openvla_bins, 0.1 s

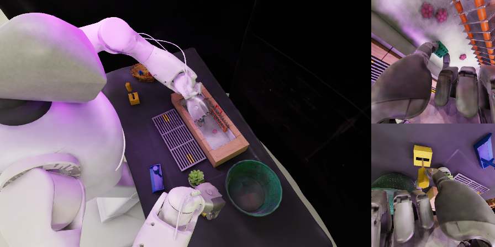R 67 274 742, 5 58 81, -96 25 -12, 19, tips -46 -81 197, -43 -108 195, -26 -77 97, -6 -79 92, 12 -86 83. L 74 -18 1021, 31 31 90, 56 70 -44, 21, tips -45 81 193, -44 114 194, -27 81 94, -5 83 90, 13 89 80. Camera 891, 0 -53 -85

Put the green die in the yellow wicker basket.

128 128 128 128 128 128 0 128 128 128 128 128 128 128 128 128 128 128 128 128 128 128 125 123 116 128 128 128 0 128 128 128 128 128 128 128 128 128 128 128 128 128 128 128
